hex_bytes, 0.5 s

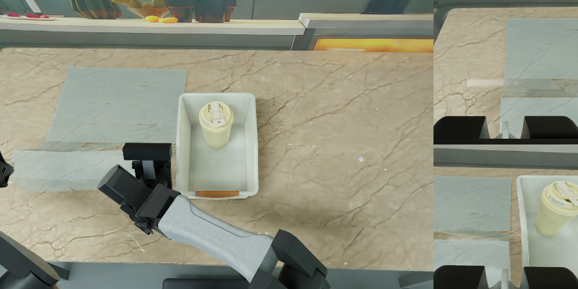R -143 773 330, 2 55 84, 100 -1 -2, 7. L -515 768 344, 1 65 76, 100 1 -3, 7. Camera 898, -2 88 47, 100 2 0

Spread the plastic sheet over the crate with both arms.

8067FB7F9800800800FFF8047F280B80480A7FBFFF
